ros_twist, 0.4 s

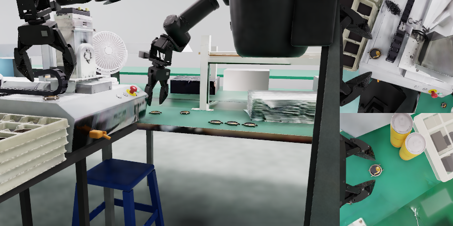R 556 -119 45, 21 -3 -98, -11 -99 1, 59. L 439 414 186, 15 -23 -96, -77 -64 3, 92. Camera -342 827 277, 64 -74 -21, -76 -65 0

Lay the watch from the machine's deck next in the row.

right_twist: {linear: {x: 0.000, y: 0.000, z: 0.000}, angular: {x: 0.00, y: 0.00, z: 0.00}}
right_gripper: {position: 0.059}
left_twist: {linear: {x: 0.010, y: 0.005, z: 0.000}, angular: {x: 0.16, y: 0.03, z: 0.08}}
left_gripper: {position: 0.092}
